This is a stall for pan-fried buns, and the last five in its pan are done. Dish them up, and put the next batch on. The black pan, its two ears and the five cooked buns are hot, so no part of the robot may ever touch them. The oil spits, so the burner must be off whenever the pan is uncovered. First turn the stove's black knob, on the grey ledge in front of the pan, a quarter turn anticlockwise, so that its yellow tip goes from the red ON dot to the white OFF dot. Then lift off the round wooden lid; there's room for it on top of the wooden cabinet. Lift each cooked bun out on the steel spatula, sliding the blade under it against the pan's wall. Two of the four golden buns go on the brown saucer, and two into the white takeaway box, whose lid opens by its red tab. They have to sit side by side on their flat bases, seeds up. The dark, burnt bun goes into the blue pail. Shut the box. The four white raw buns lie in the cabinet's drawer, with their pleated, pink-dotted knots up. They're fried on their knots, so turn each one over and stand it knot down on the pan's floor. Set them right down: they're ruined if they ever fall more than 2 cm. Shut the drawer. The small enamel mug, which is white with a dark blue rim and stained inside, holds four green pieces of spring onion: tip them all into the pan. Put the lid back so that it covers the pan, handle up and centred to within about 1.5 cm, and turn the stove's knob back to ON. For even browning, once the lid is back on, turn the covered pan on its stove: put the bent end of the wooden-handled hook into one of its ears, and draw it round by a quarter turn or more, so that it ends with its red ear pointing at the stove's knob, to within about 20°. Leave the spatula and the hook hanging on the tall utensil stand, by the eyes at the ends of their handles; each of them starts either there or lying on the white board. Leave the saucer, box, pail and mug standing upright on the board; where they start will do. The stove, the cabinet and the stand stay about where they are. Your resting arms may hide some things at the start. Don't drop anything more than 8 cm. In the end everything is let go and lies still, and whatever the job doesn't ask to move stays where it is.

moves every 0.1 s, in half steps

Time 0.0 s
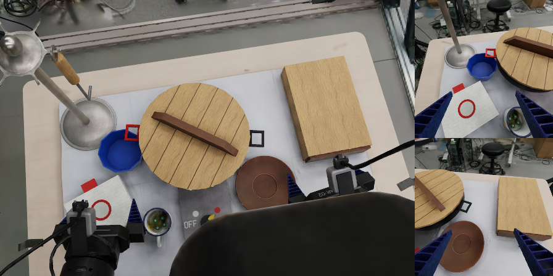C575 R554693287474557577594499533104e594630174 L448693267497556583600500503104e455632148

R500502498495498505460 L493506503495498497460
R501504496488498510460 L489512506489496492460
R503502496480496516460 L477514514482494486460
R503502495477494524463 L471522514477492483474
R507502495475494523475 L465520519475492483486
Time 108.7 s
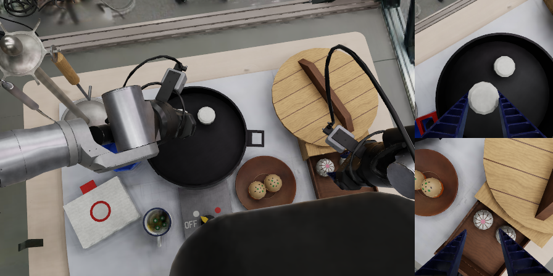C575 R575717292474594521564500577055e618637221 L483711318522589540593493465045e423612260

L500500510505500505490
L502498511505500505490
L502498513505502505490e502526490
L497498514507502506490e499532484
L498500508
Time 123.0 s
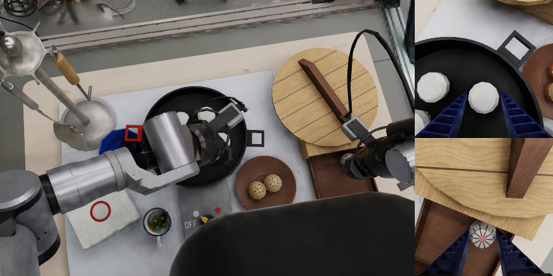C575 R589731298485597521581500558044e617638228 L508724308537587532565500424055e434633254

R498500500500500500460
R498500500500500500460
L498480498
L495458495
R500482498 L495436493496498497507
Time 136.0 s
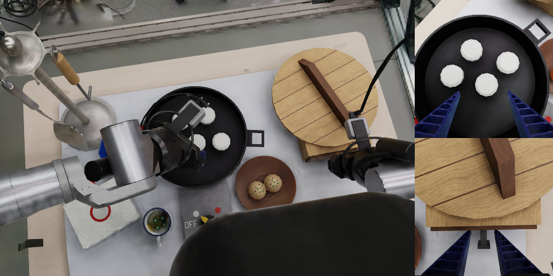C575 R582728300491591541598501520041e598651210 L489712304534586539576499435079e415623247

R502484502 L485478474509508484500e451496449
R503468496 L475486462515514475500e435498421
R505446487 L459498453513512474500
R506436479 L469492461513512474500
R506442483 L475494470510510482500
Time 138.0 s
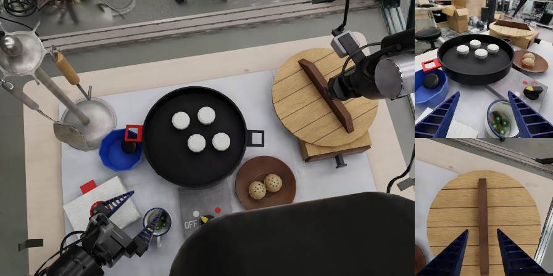C575 R573706339479590537586500551049e600644253 L466710267558531575581493441079e400627197

L508516440495464505500
L509516445494466507500
L510508463495478503500
L506506473497482504500
L503506476497482505500
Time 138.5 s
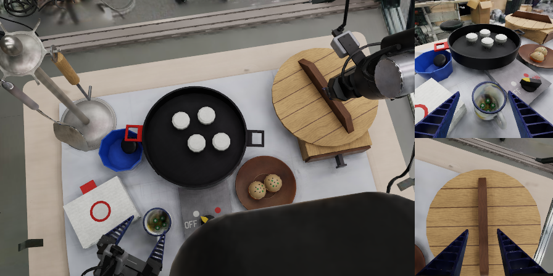C575 R573706339479591537586500551049e600644253 L467714256537537585592497461079e407631180

L508508471495482503500
L502506482497486504500
L503504484500488502500
L500502488500490502500
L500506488498492502500
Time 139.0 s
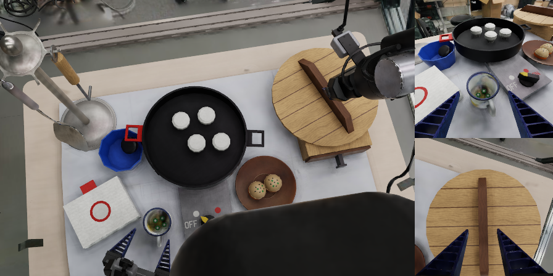C575 R573706339479591537586500551049e600644253 L468715251527540588596499471079e413633172

L500504492500492502500
L502502492500492502500
L500506488497492504500
L500504492
L500498498
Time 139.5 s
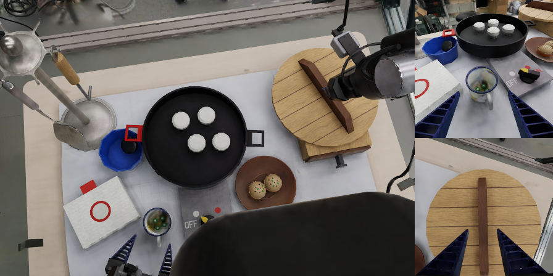C575 R573706339479591537586500551049e600644253 L469716248522542588597500476079e416634169

L497498504
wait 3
L500508512
L503518523
L508530538
L510538549
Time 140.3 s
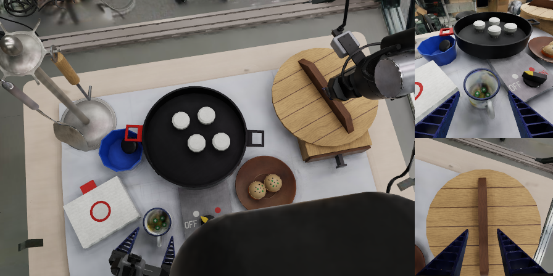C575 R573706339479591537586500551049e600644253 L470720254522541588597500476079e418637172

L507528544
L506516532
L503508515500500500460
L501502506502500500460
L500502500500500500460
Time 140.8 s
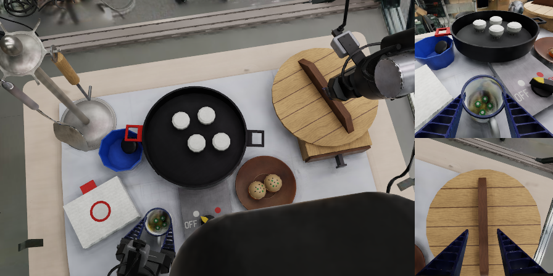C575 R573706339479591537586500551049e600644253 L471723260522541589597500476060e420641175

L500502500500500500460
L502502498500500500460
L502502498500500500460
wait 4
L500484498
L500466498
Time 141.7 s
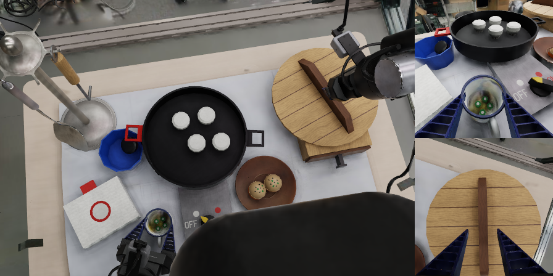C575 R573706339479591537586500551049e600644253 L471722259522541588597500476060e419640174

L499434504
L498416508502502500490
L502420519505508505490
L503436527506514509490
L502452539507520516490
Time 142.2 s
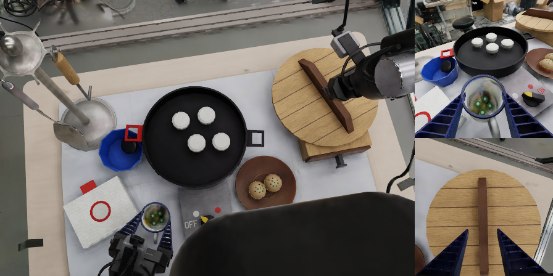C575 R573706339479591537586500551049e600644253 L472707262526541587595507468060e413633172

L503464547510524520490
L505468556512526521490
L503472554510528520490
L503470554512528521490
L503472554512528521490
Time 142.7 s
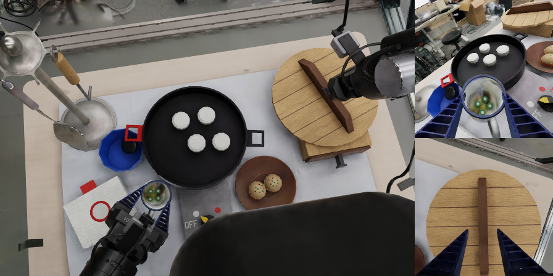C575 R573706339479591537586500551049e600644253 L473701274539541582581527448060e406630182

L506474552510528520490
L503476554512528523490
L506480552512528523490
L506484552510528522490
L501490553510528522490
